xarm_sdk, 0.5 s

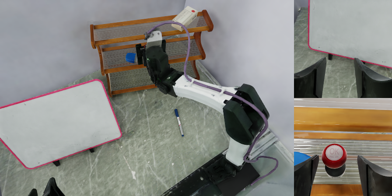R 573 -245 210, 93 -33 -16, -34 -94 2, 66. L 268 286 253, 98 3 -18, 4 -100 6, 45. Camera 153 10 767, 36 -21 -91, -51 -86 0
right.set_servo_cartesian([573.4, -245.2, 209.9, 172.8, -80.5, -12.5])
right.set_gripper_position(634)
left.set_servo_cartesian([268.0, 285.7, 253.1, 162.7, -79.0, 19.3])
left.set_gripper_position(432)

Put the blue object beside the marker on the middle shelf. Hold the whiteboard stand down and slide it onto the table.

right.set_servo_cartesian([447.7, -241.1, 199.3, 183.2, -81.0, -27.0])
right.set_gripper_position(638)
left.set_servo_cartesian([299.1, 325.5, 115.1, 178.8, -74.6, -10.9])
left.set_gripper_position(429)
